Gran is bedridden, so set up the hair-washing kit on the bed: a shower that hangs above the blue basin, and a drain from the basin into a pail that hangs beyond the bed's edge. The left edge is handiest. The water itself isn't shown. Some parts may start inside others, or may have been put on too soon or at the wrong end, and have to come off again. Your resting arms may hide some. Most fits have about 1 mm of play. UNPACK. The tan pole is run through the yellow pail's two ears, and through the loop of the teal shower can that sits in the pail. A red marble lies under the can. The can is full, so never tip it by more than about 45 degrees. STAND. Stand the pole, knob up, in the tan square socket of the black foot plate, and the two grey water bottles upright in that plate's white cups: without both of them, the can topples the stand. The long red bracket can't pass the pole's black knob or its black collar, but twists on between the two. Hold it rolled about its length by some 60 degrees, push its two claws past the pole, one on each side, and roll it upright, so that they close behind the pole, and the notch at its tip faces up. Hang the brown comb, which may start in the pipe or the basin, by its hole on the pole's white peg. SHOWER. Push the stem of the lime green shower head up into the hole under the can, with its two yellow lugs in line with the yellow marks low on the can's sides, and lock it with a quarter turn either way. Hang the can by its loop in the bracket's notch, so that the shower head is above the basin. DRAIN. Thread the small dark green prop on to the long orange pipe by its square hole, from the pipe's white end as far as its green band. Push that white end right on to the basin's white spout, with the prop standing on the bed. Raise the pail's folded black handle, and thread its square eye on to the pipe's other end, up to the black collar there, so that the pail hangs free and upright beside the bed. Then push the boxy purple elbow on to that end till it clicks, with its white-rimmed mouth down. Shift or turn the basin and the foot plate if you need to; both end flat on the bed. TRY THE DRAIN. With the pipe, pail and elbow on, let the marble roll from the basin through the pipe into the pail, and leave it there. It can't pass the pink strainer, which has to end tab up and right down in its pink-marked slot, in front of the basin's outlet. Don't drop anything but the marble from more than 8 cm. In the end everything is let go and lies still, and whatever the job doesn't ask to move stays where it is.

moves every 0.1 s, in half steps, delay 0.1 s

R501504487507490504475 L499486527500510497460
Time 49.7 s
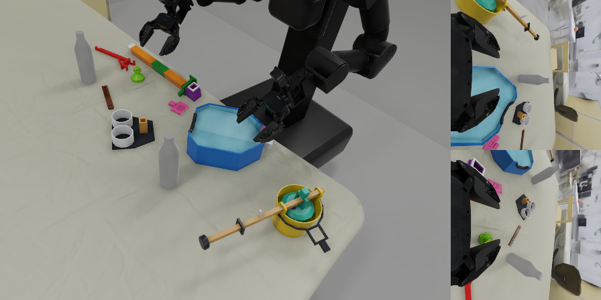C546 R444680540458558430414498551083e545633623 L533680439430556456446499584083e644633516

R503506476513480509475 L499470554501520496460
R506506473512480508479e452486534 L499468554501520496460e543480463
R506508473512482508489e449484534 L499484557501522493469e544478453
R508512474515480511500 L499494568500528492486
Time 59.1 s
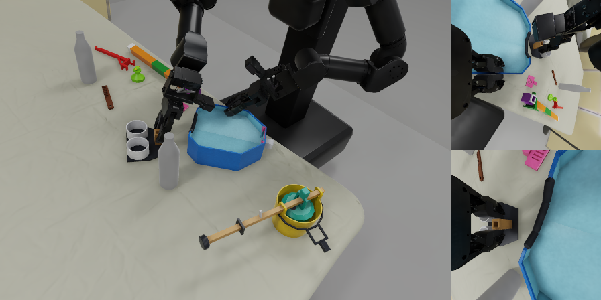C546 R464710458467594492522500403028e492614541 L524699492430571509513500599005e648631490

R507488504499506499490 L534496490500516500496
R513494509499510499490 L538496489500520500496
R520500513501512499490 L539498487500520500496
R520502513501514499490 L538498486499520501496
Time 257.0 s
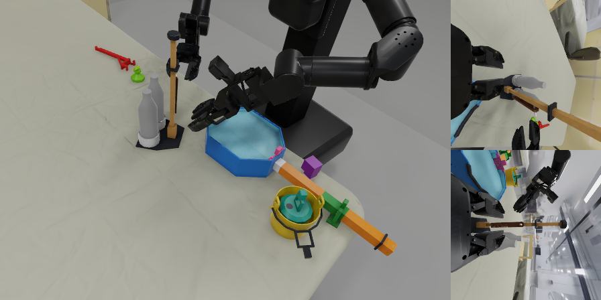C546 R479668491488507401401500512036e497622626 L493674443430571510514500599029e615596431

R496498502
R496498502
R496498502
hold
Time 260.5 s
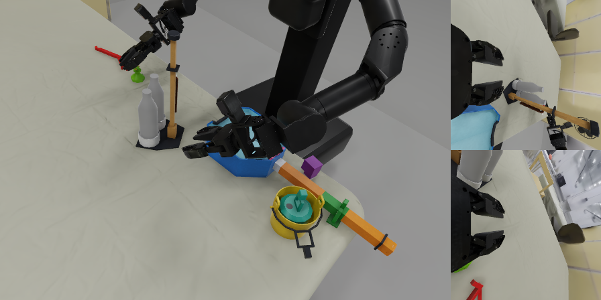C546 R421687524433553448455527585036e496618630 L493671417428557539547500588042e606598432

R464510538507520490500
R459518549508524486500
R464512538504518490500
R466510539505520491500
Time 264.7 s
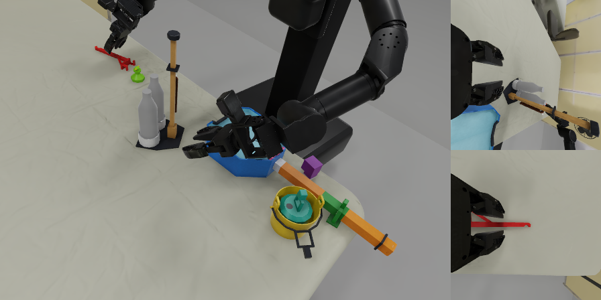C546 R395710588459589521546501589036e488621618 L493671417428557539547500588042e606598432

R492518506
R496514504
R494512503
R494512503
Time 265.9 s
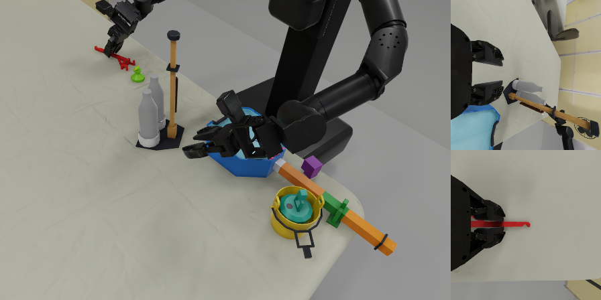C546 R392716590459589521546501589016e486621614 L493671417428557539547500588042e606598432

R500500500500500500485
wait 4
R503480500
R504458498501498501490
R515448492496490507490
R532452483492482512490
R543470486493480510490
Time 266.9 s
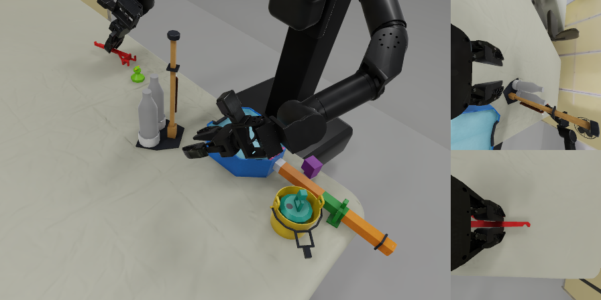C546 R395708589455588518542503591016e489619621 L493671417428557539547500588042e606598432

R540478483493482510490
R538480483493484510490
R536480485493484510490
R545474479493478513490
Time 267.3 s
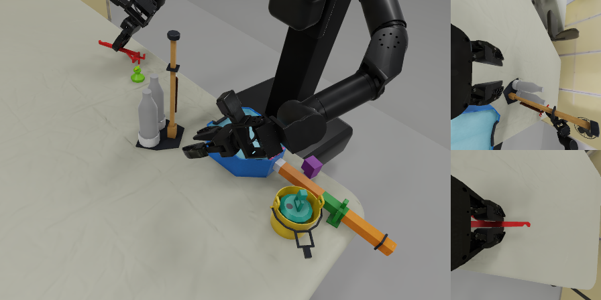C546 R403704585447585507530511595016e496616632 L493671417428557539547500588042e606598432

R554470471492474514490
R540480480495482509490e538488533
R539478479493482510490e536490529
R543468466489476515490
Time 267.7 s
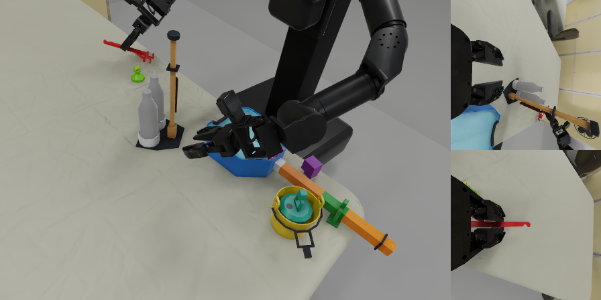C546 R411699580440580494514517598016e504613640 L493671417428557539547500588042e606598432

R543478472493480510490
R533482476496484507490
R527478474495484509490
R530476471495484509490
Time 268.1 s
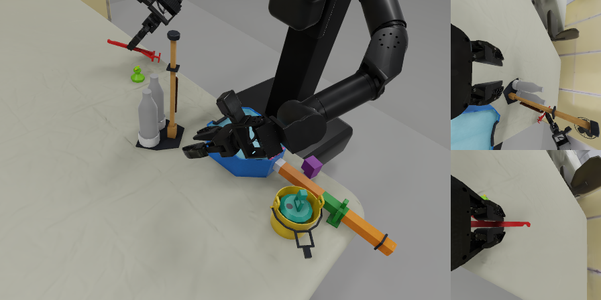C546 R419695574436574482498522597016e509609645 L493671417428557539547500588042e606598432

R533476471493484507490
R530476468492482509490
R530476468493482510490
R530476468495482509490
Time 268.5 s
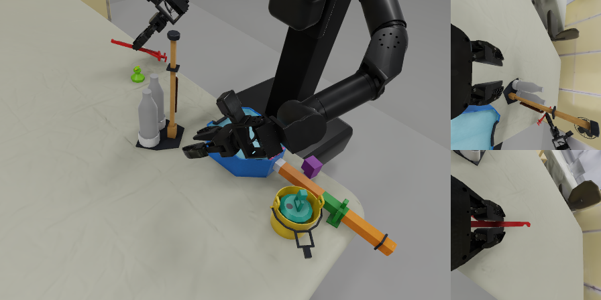C546 R425690567434569470484526595016e513606648 L493671417428557539547500588042e606598432

R531476466495482509490
R534472461493480510490e522494509
R542468452492476512490e523494511
R538472459493478510490
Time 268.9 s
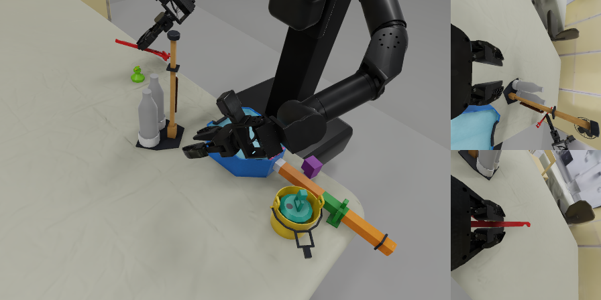C546 R432685559435563457468529590016e516604650 L493671417428557539547500588042e606598432

R538470459493478510490
R542468455492476512490
R541472456492478509490
R544474459495478509490
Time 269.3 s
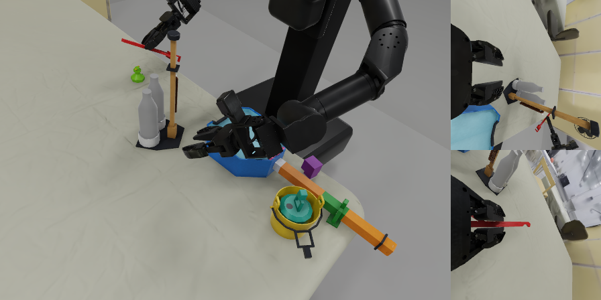C546 R440679550438555443451530582016e518602652 L493671417428557539547500588042e606598432

R545468455495474511490
R542472458495478509490
R543474460495478509490e507498501
R548470455493474510490e506498503
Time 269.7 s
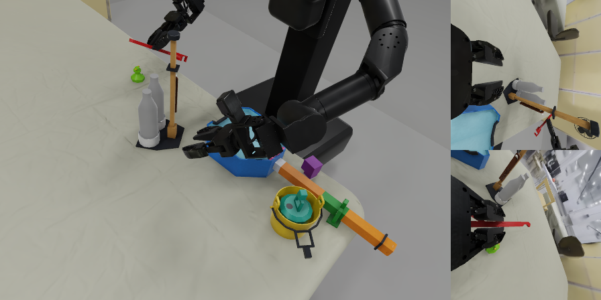C546 R448673542445548432436528572016e517600653 L493671417428557539547500588042e606598432

R543474460495478509490
R543472460496478510490
R550468456495476511490
R547470459495478509490
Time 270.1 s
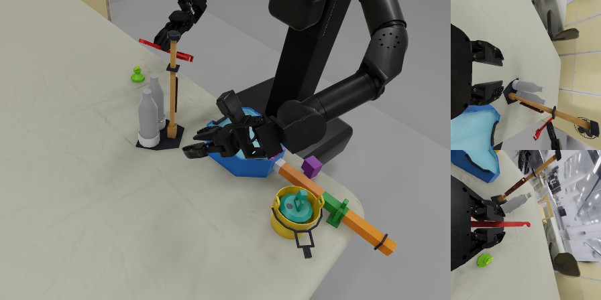C546 R457667533454542422423525559016e517599653 L493671417428557539547500588042e606598432

R547472459495478509490
R548468455496474510490
R544470459496478510490
R544470459496476510490e490504496
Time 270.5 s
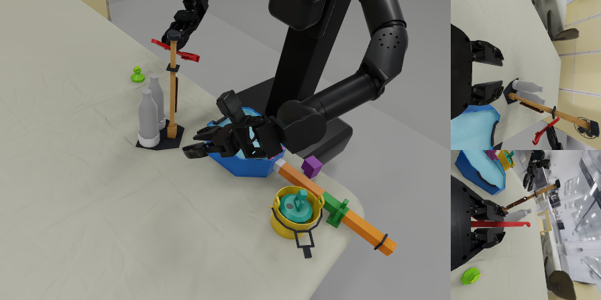C546 R466662525465537414413521544016e514598653 L493671417428557539547500588042e606598432

R551470457496474510490e487506493
R540470463496480510490
R543472463496478510490
R552472459498472511490
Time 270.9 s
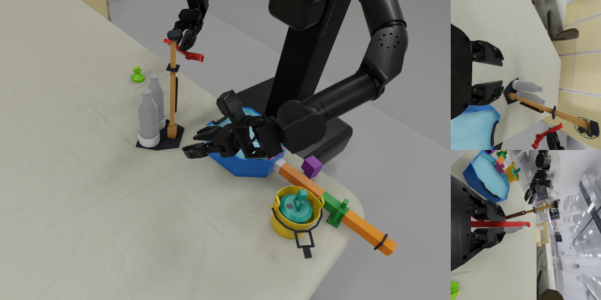C546 R475656518477533408405514529016e510599652 L493671417428557539547500588042e606598432

R544474465498476511490
R544474465498478511490
R553472462499474513490
R547472465499476510490
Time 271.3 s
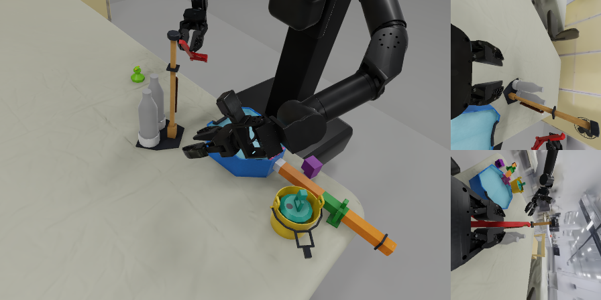C546 R485652510491530405401506512016e505599650 L493671417428557539547500588042e606598432

R537476472499480510490
R536482476499482510490e485508489
R539480476500480508490e487512488
R537480475500482508490
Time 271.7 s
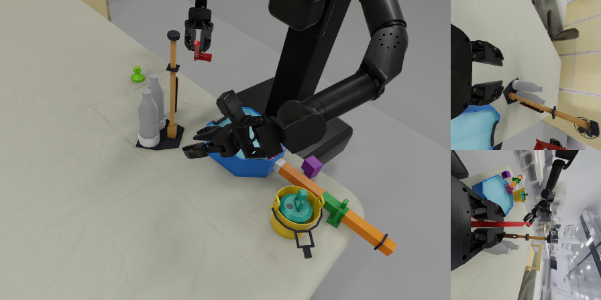C546 R493648505503531405400499497016e500600647 L493671417428557539547500588042e606598432

R546472466499476513490
R558472461499470516490
R543474469499478513490
R544476470500476511490
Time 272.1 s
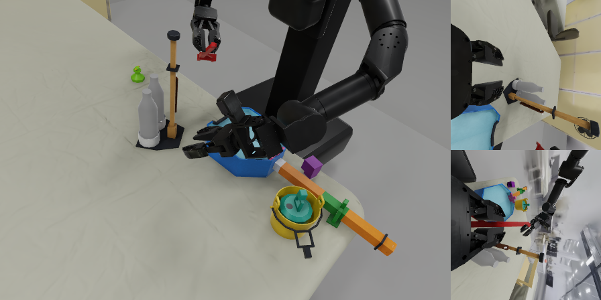C546 R502644499516532407402491480016e495603642 L493671417428557539547500588042e606598432

R553474464502470516490
R536476471499480513490
R537474469500478514490
R548478463505470518490
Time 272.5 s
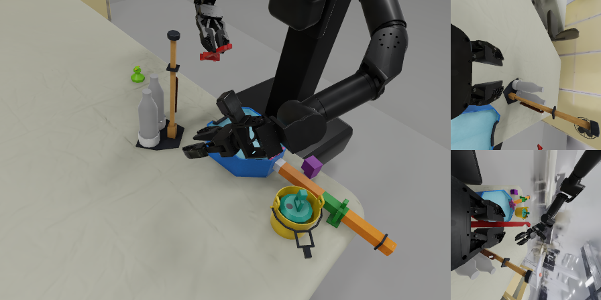C546 R511641493528536411408482464016e490608635 L493671417428557539547500588042e606598432

R551468454502468521490
R547470456503468520490
R537478466503474517490
R525482471502482516490
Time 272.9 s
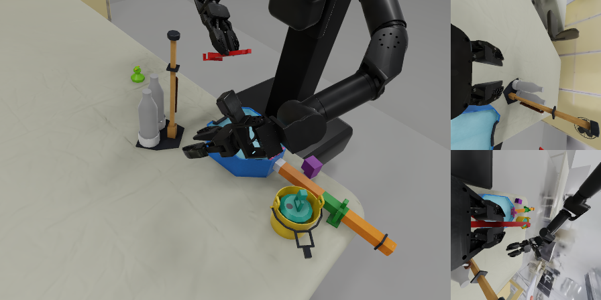C546 R520637486541544420422473444016e484615621 L493671417428557539547500588042e606598432

R522488477503484511490
R522486477503482511490
R515490475503484514490
R513490474503484514490
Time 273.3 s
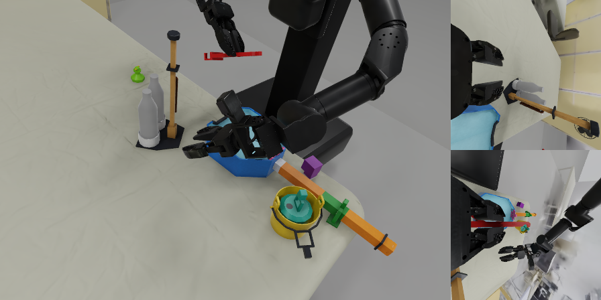C546 R524635481546550427432467434016e479617608 L493671417428557539547500588042e606598432

R515492473505484513490
R512492473505484513490
R509488462506478520490
R505486447509474525490
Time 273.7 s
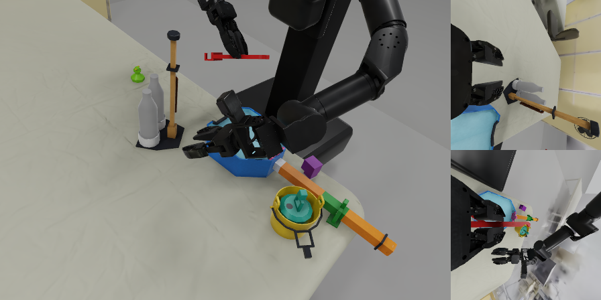C546 R527633475550558435444464425016e474615594 L493671417428557539547500588042e606598432

R494486439509476525490
R485490440508478524490
R474492437508480524490
R470492442508482521490
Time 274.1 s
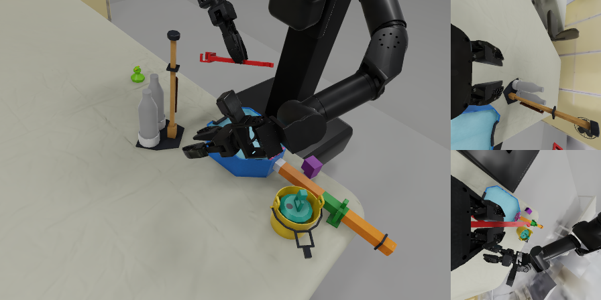C546 R527631464550570448465462415016e468607574 L493671417428557539547500588042e606598432

R470494453506488517490
R469496468505492513490
R470498480503494508490
R471498484503496506490
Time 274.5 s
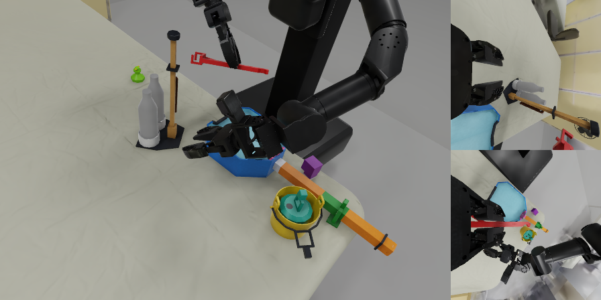C546 R521629456546577456477462410016e467599563 L493671417428557539547500588042e606598432

R484498491
R487498496
R486500500
R482500502
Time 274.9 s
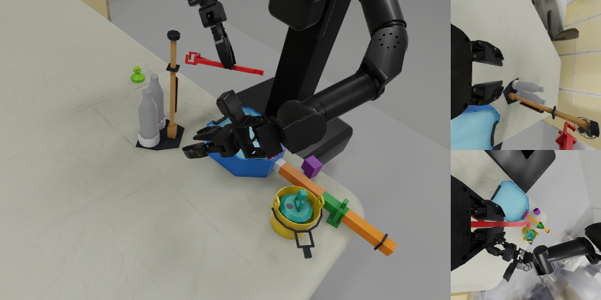C546 R518629454545578457479463410016e467597561 L493671417428557539547500588042e606598432

R482498502
R482498502
R482498502
R487498502
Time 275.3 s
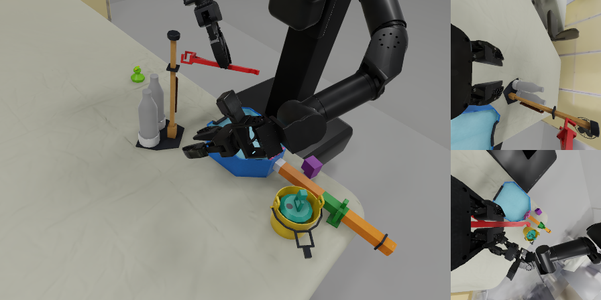C546 R515629455545578457479463410016e466597563 L493671417428557539547500588042e606598432

R494498500
hold
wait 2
R487498502500500503490
R475498504
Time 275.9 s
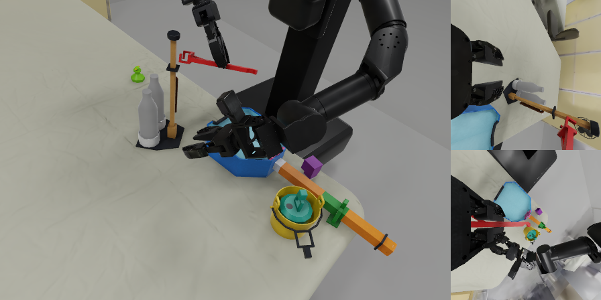C546 R514629455545579458479463409016e466596563 L493671417428557539547500588042e606598432

R470498502
R472500501
R483498501
R484498502
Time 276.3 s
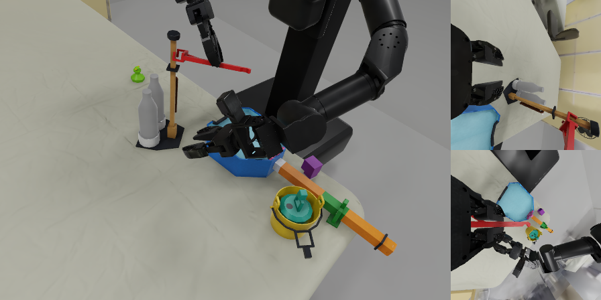C546 R509629456544579458480463409016e465596565 L493671417428557539547500588042e606598432

R484498502
R483500501
R484500502
R484498502
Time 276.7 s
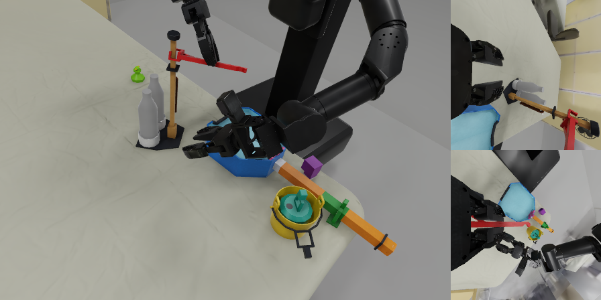C546 R506629456544579458480463409016e464595566 L493671417428557539547500588042e606598432

R482498502
R489498500
R494500500
hold
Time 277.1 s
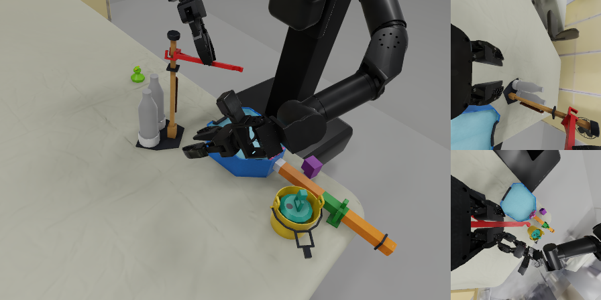C546 R504629456544579457480463409016e464595567 L493671417428557539547500588042e606598432

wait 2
R499494501484500502490
R500490503469502504490
R505492510463500504490
R510492512463498504490
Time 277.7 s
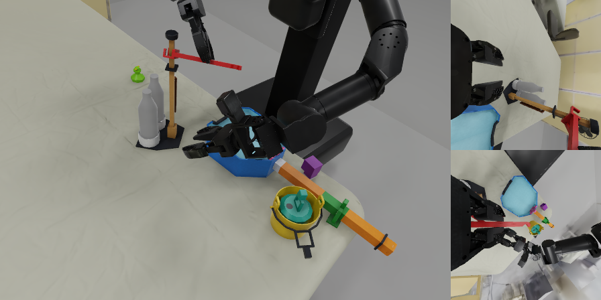C546 R503628456542573446480449416016e464598574 L493671417428557539547500588042e606598432

R507494512463500504490
R507494512463498504490
R507496512463498504490
R506496511462500505490
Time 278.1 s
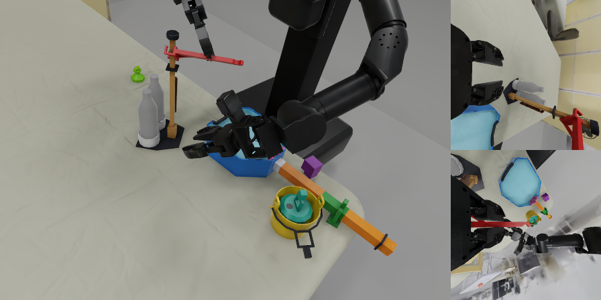C546 R503625457540556427482427434016e465603588 L493671417428557539547500588042e606598432

R509498514463500504490
R508498515463498504490
R506500514463498504490
R503502514463500504490
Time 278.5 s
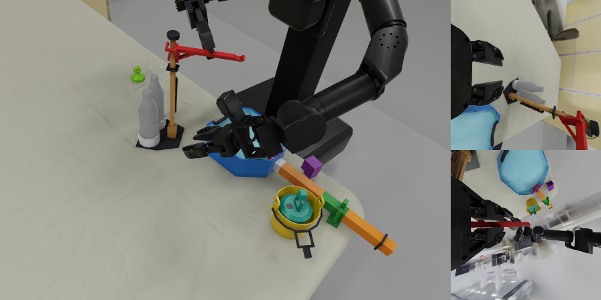C546 R504623459538534414486410458016e468606599 L493671417428557539547500588042e606598432

R502504516463500504490
R502506516465500503490
R502508513466500504490
R502510513466500504490
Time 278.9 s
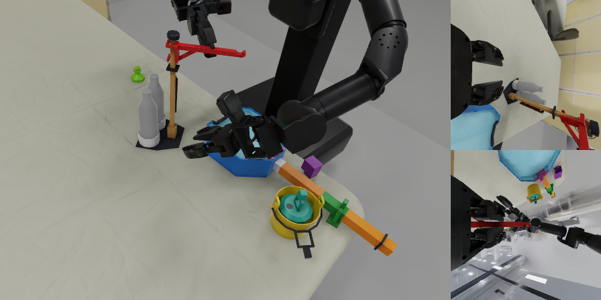C546 R504622462537510408490402485016e471609605 L493671417428557539547500588042e606598432

R503516508477500504490
R504524504490500502490
R504514501496500502490
R504514501
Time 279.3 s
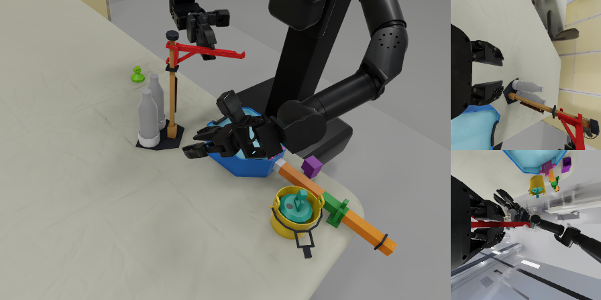C546 R504624463537497407493400500016e473611606 L493671417428557539547500588042e606598432

R504514501500500503490
R506518500
R506514500
R503508500
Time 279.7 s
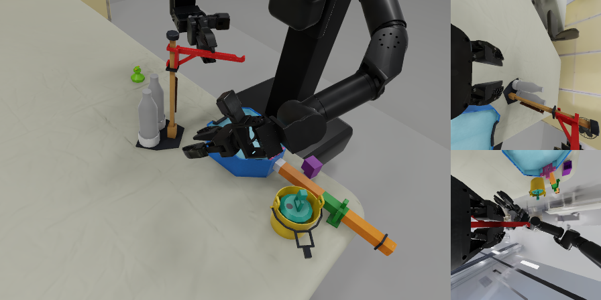C546 R505627463537498407495400500016e474612606 L493671417428557539547500588042e606598432

hold
hold
hold
R503502500499500501520
R503502500499500501520
